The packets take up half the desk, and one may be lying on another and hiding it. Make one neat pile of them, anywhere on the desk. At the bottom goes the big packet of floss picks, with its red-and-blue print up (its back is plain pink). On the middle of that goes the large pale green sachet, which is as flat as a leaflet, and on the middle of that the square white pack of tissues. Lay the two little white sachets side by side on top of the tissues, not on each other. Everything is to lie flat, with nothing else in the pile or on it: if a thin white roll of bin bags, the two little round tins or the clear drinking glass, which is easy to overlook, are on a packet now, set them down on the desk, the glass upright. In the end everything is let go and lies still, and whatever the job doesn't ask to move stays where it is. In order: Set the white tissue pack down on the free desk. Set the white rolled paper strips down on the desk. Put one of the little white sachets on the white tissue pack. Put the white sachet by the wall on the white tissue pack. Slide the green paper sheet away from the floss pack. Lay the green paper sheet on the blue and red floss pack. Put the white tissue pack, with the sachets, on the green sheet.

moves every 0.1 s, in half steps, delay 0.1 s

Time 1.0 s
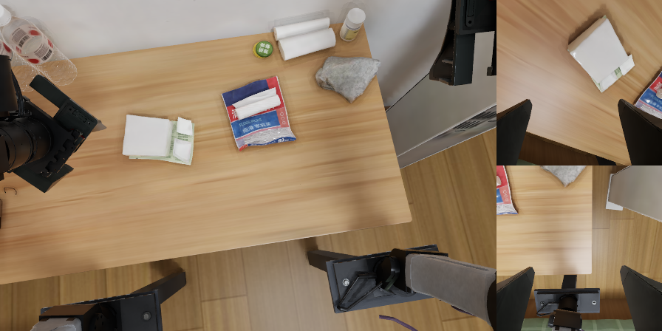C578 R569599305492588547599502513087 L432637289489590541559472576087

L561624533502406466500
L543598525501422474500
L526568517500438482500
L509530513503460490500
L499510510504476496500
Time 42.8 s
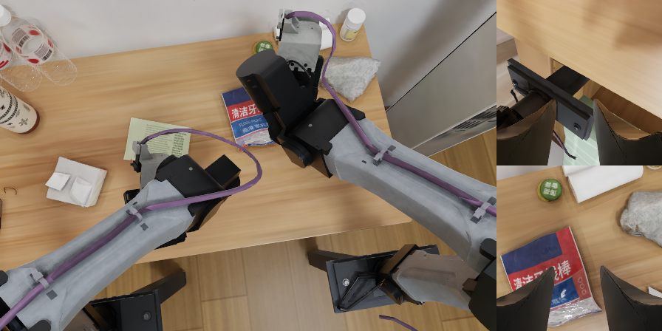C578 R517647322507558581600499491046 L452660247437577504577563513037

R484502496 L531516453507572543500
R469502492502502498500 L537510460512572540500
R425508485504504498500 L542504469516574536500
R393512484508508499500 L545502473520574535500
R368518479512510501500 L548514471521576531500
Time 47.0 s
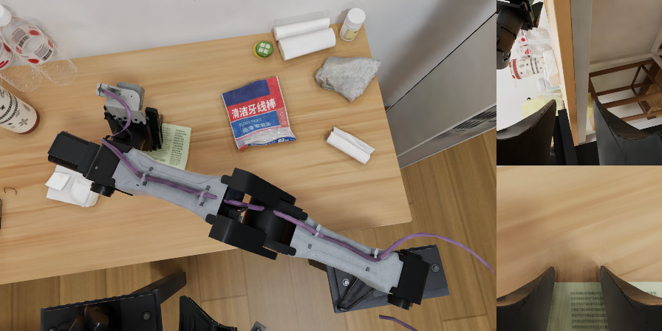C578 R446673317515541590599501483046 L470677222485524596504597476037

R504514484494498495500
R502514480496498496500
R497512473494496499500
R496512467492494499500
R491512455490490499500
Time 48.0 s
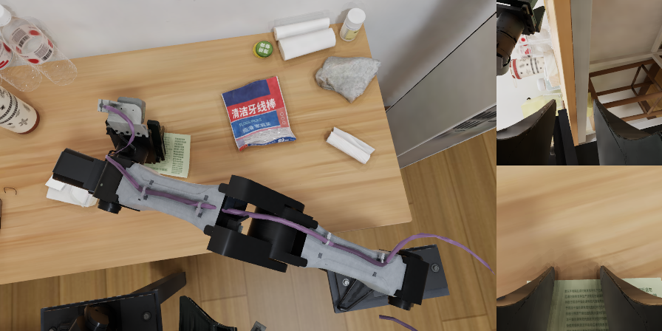C578 R446673307506544590600500493046 L470677222485524596504597476037

R479514385467450492500
R485514386467448492500
R493516384467448490500
R497516385467448490500
R501514383469446488500
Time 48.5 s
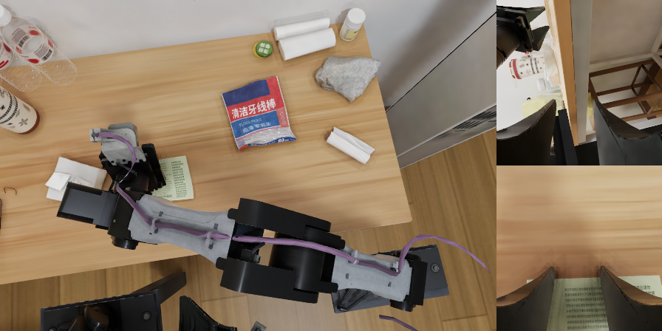C578 R444674292487554583599499516046 L470677222485524596504597476037

R507516384469446488500
R513516383469446486500
R517516383469446486500
R527516390471446487500
R536516395472446485500
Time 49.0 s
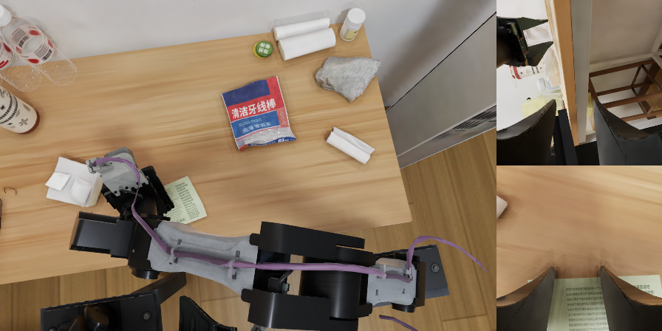C578 R446674275470565570591498541046 L470677222485524596504597476037

R538516410474452485500
R537516420478456485500
R536514432479464488500
R537510438481472488500
R528510447485478490500
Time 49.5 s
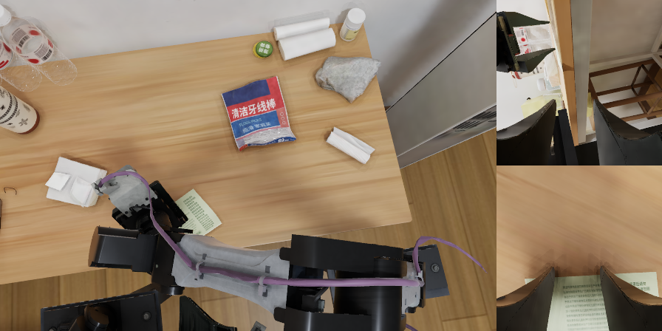C578 R453674264461573556581498559046 L470677222485524596504597476037

R521510456487484492500
R518510464489486495500
R518508468491488495500
R518504470491488495500
R516498470491488495500
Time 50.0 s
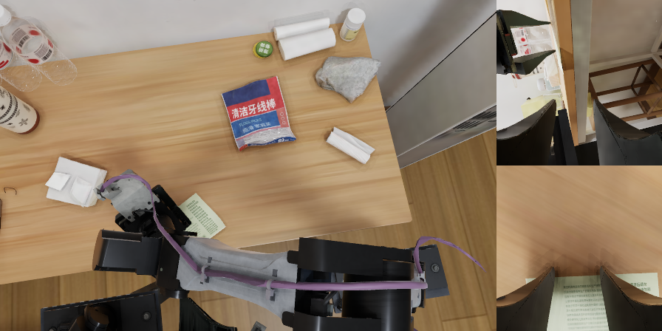C578 R454674262460575553579498561046 L470677222485524596504597476037

R511498475493490495500
R508498479494492497500
R506498483496492500500
R506498483496492500500
R506498483496494500500
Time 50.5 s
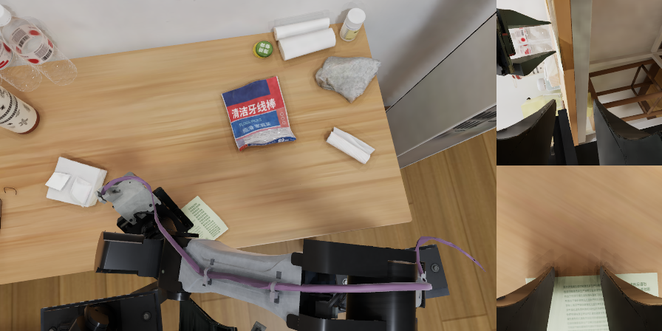C578 R455674261461576551578498563046 L470677222485524596504597476037

R506498485496494500500
R503498488496496500500
R501498492
R500498496
hold
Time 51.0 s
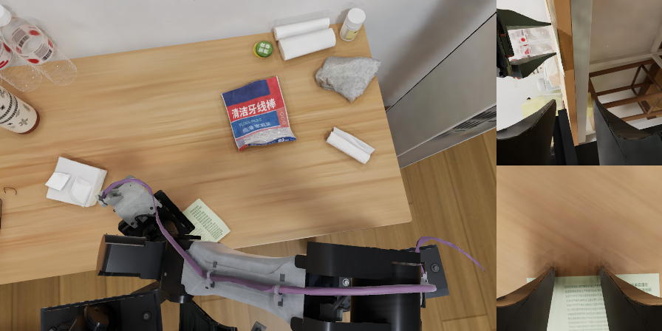C578 R455674259460577549576499564046 L470677222485524596504597476037

hold
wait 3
R500496502
R500496502
R500496502
R498496504
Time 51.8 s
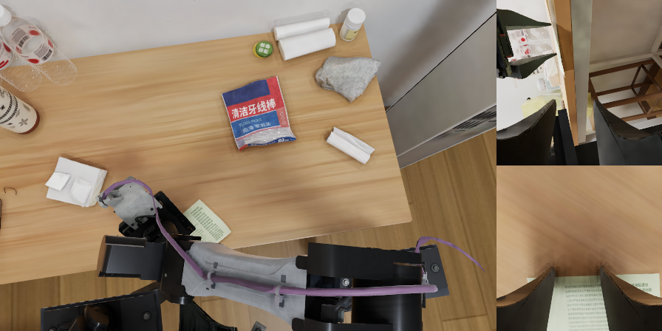C578 R456674258460578548576499565046 L470677222485524596504597476037

R498496504
R493492509 L500500516
R486488517 L501498530
R479476522 L501494548
R473462525 L499488562
R465450528501500506500 L501488564
R462444532503500508500 L499488562502504502500
R469438527503500508500 L497488558504506504500
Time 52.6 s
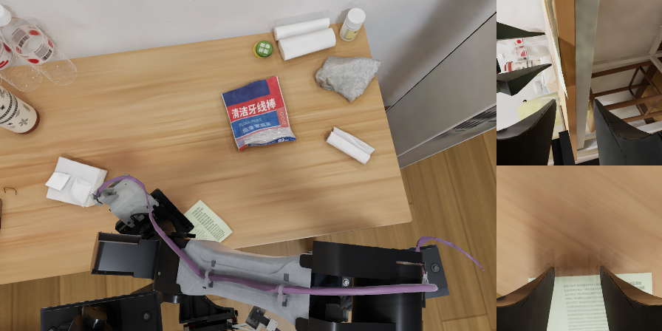C578 R455671259462580547575497566046 L469678232483526595506597475037

R475430523503502508500 L496488554504506504500
R514424532499510510500 L500488538504506504500
R545418543494518513500 L501488522503506506500
R594424559491528511500 L503492512502506504500
R632448563487536505500 L499494510
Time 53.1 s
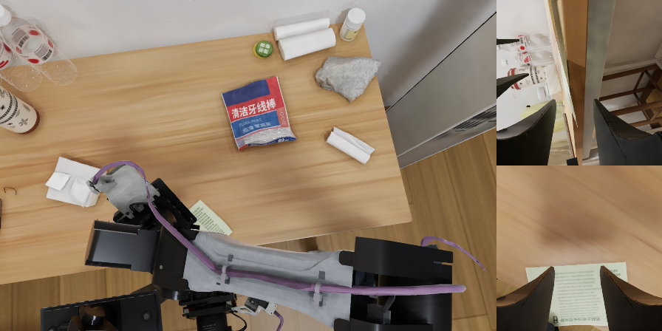C578 R461660263464580547578498563046 L469677238484525596504597476037

R648468561486538502500 L497494508
R648474559486536502500 L497494508
R649476557485538504500 L499496506500500500463
R649476555484538502500 L500498504500500498463
R649480553484538502500 L498480502500500500485
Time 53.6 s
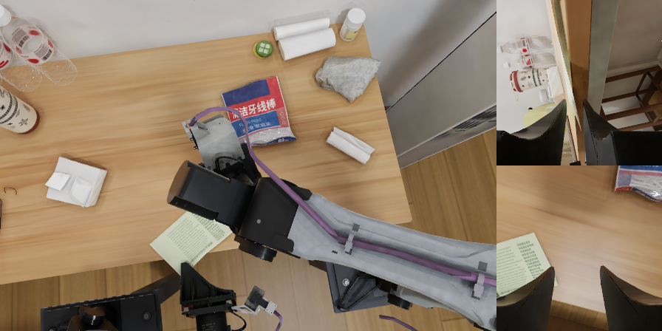C578 R498652276479586547592502539046 L469676239486523596502597477006

R649482553484536502500 L498468500498498498495
R649484553484532500500 L498442498498498498495
R649484551484528500500 L498430496
R649486549484526500500 L500422500
R649486549484522498500 L499422506
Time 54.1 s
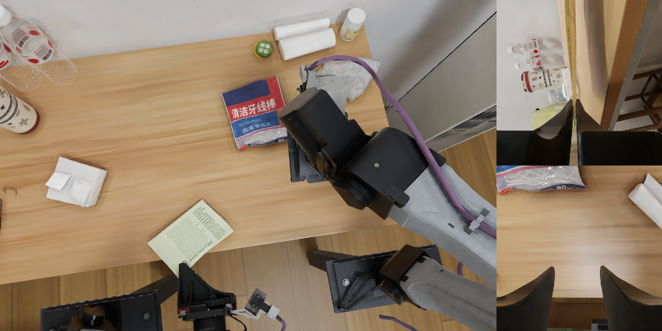C578 R533647287493590542600505508046 L470663239487524596504597477002

R649488549484520498500 L517430546498506502500
R647484553484518500500 L537438585498516502499
R646476563488518501500 L556444627503530510499
R647474571490518501500 L561434650508542533499
R645478569492516499500 L559440670514550556499
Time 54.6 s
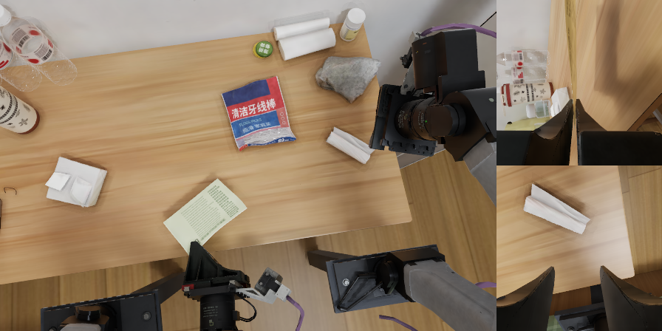C578 R567646295504596529598502482046 L479657252497531595527592471002

R645482567492516499500 L564450698513554562499
R612484557494510499500 L575456728515560560499
R583488548498506500500 L584464751515568560499
R545490533 L591480760516576558499
R525490527 L594508754517580562499
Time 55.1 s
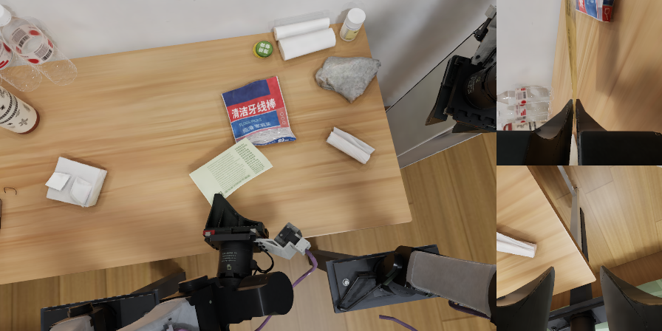C578 R587644302508597522596499471046 L488655275506530595526592470002

R514492522 L584530703513576564499
R512492521 L584540628506568557499
R512494521 L582530543500556534499
R512494521 L571514514500540514499
R508496517 L548510503499524506499
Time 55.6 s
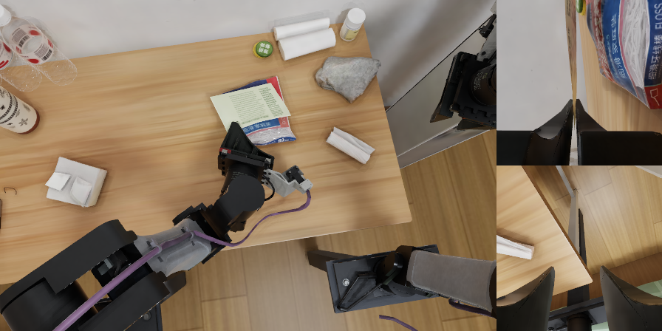C578 R589644304507597523596500472046 L496658306527528592492596473002

R505498511 L536512504498514504499
R503498506 L530510505498510500499
R502498504 L528512505498510500499
R502500504 L520512502498508500499
L512508499
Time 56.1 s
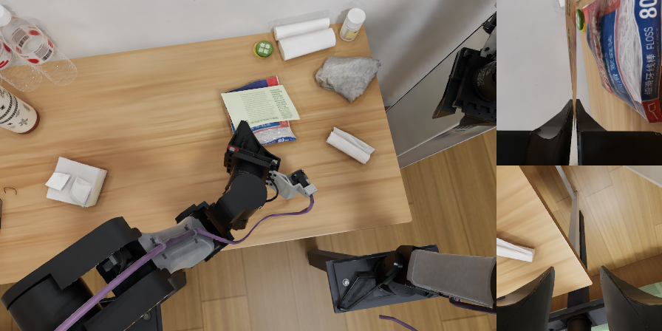C578 R589643305507597523596500472046 L499659307532529590489596473002

L508500501
L504498500
hold
hold
hold
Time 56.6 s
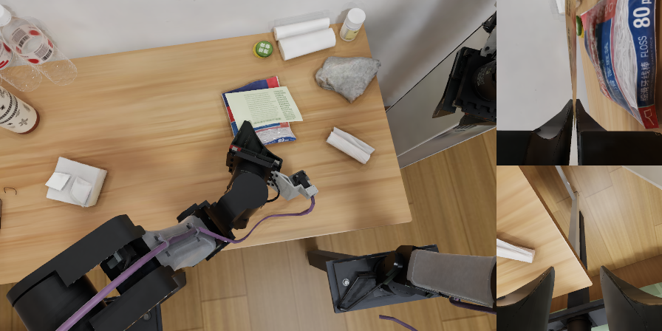C578 R589643305507597524596500472046 L500659307533529590490596473002

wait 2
L496510502
L494518501
L492530501
L490534501
L490534501
L488532501
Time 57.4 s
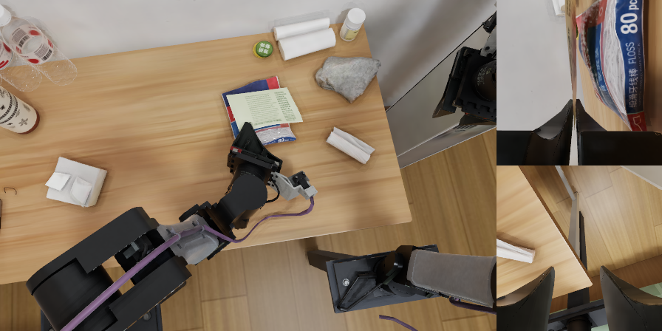C578 R589643305507597524596500472046 L501663307534527590491596474002

L490528501
L490528499
L490524499496498504499
L488522499495498506499
L488520499493498505499
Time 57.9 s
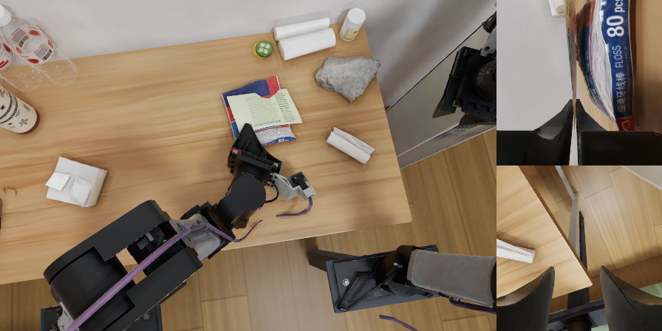C578 R589643305507597524596500472046 L501665307534526590491597475002

L488520497493498505499
L488520497494498503499
L488520497494498503499
L488520499496498504514
L490518501496498504509
L492514501496500502515
L500494502500500498508
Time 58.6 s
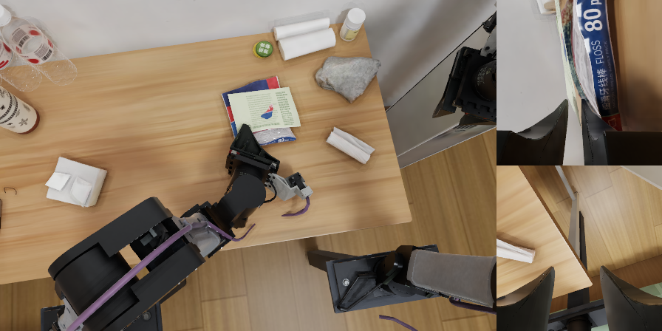C578 R589643305507597524596500472046 L499669308532530590488595472013

L504490500502502496506
L504490500
L504492500
L504492500
L499490490
L496490479
L490492465
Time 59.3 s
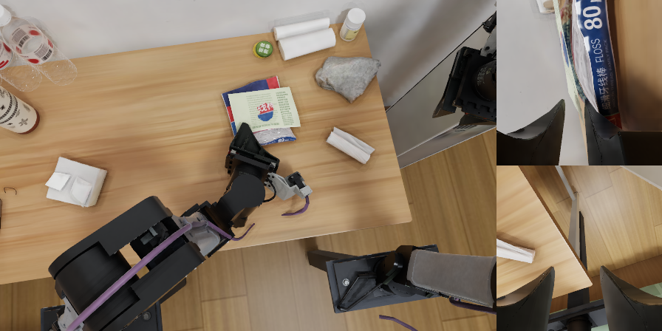C578 R589643305507597524596500472046 L499668308532529590489596473019

L487490456
L486490450
L488486450
L489484454
L489480458503496494500
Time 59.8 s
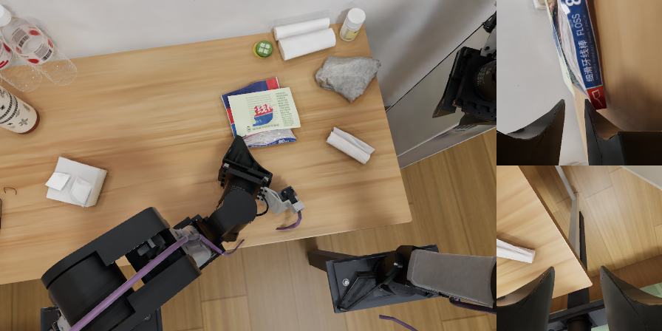C578 R589643305507597524596500472046 L496670300533531589487595472019

L493476473503496494500
L497468488507496493500
L500466498507494491500
L498472496507496493500
L500472496507496495500
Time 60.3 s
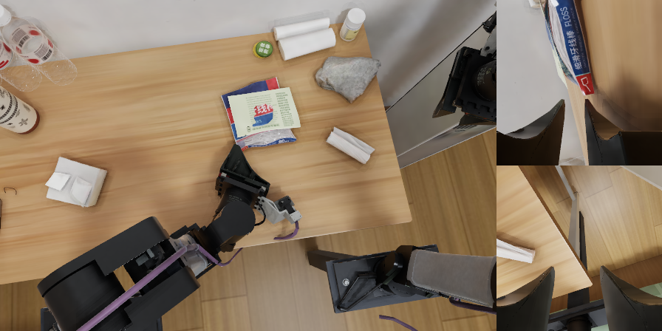C578 R589643305507597524596500472046 L495670296533533588487595470019

L500472496507496495500
L500476498507496495500
L498484500
L498494500
hold
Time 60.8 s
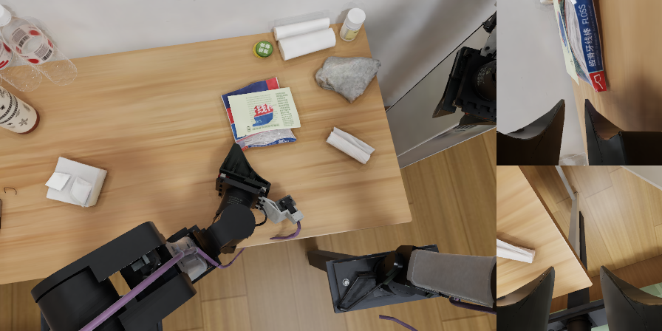C578 R589643305507597524596500472046 L495667296532529590489596473019

hold
hold
hold
L499488492
L496476485
L494466481
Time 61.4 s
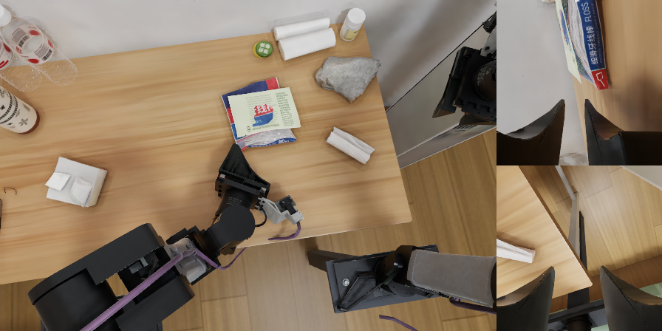C578 R589643305507597524596500472046 L495665295533529590490596473019

L492464481
L489462487
L487458492
L467454492498482480511
L447452490499464458511
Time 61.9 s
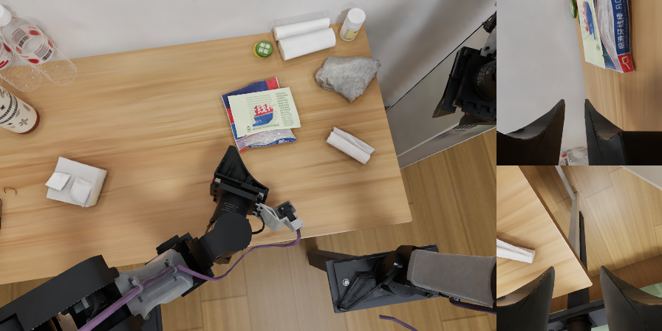C578 R589643305507597524596500472046 L492655292532527591492596474024

L421456487499448441519
L403462483498438433513
L386468479498434427518
L376472476501430422512
L386484479501430420513
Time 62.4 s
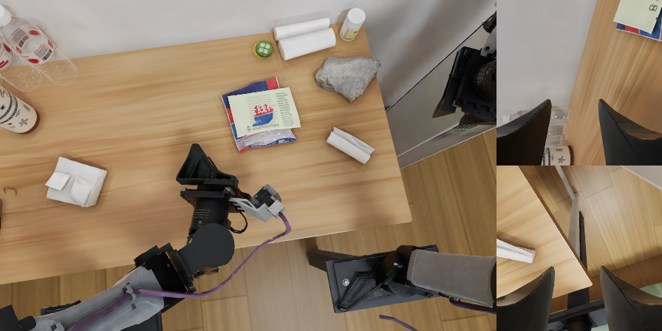C578 R589643305507597524596500472046 L475645288509520598539590478053

L397492484503428418507
L407500485506428416510
L413496488508426414507
L418484493515426407510
L424476497521424402506
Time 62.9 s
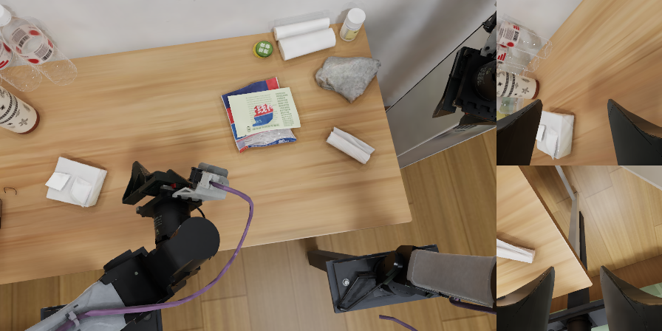C578 R589643305507597524596500472046 L455647282476528593572570497067

L426482498525424400510
L430490498525426402507
L432498498525428404510
L436506497521432406506
L438514497518434409507
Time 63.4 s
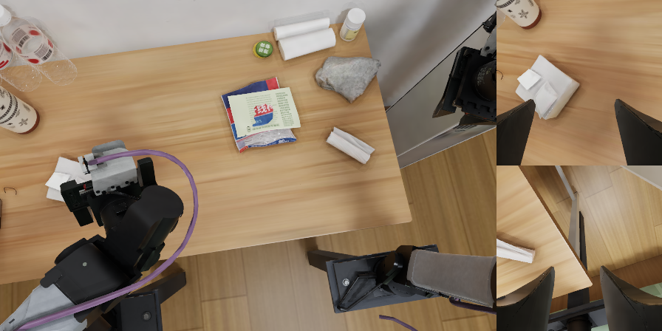C578 R589643305507597524596500472046 L432647277448543574585520548083

L438520497514436411500
L438528495512438415500
L440532493509442417500
L445538492507446418500
L445546490505450418500
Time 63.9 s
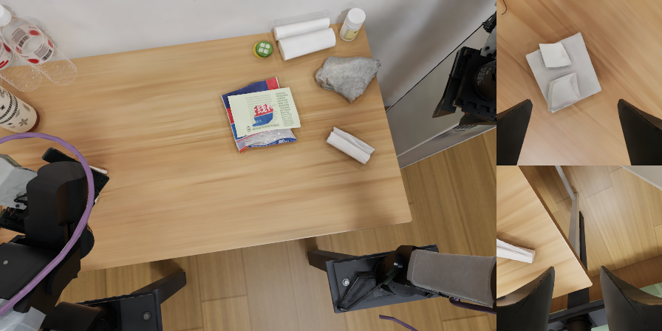C578 R589643305507597524596500472046 L413653273444566551549477584086

L464542494504464432500
L484536500502478446500
L505522509502494464500
L509510511500500478500
L511502511499504488500
